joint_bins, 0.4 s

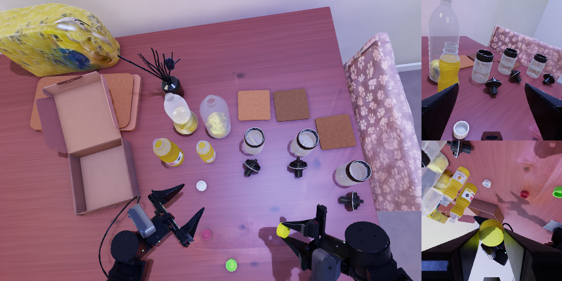R joints 21 68 55 -34 -35 -62, 256 -98 195, 31 74 -59, -91 5 -41, 31. L joints -13 86 19 60 36 -12, 328 132 151, 67 -73 -10, -70 -67 25, 85. Camera 298 -5 851, 25 12 -96, 1 -99 -12

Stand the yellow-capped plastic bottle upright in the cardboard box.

137 156 185 56 167 130 0 131 137 125 145 91 139 248
